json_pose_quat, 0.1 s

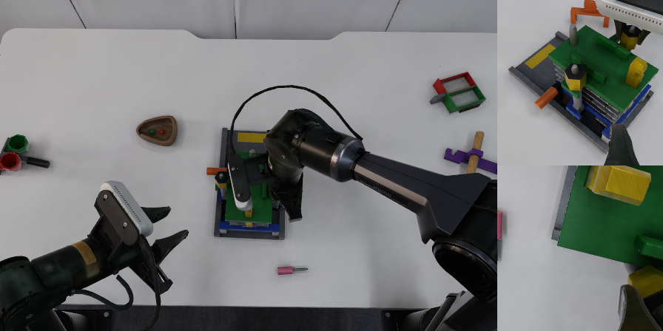R 250 -60 146, 2 0 -100, 98 21 2, 25. L 152 118 254, 50 -64 -59, -78 -63 2, 40. Camera -1 1 858, 38 0 -92, -1 -100 0
{"right": {"position": [0.250, -0.060, 0.146], "rotation": [0.009, 0.630, 0.777, 0.007], "gripper": 0.025}, "left": {"position": [0.152, 0.118, 0.254], "rotation": [0.204, 0.806, -0.380, 0.406], "gripper": 0.040}}

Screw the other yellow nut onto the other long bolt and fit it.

{"right": {"position": [0.235, -0.059, 0.146], "rotation": [-0.007, 0.633, 0.774, -0.007], "gripper": 0.000}, "left": {"position": [0.153, 0.118, 0.254], "rotation": [0.203, 0.807, -0.379, 0.406]}}
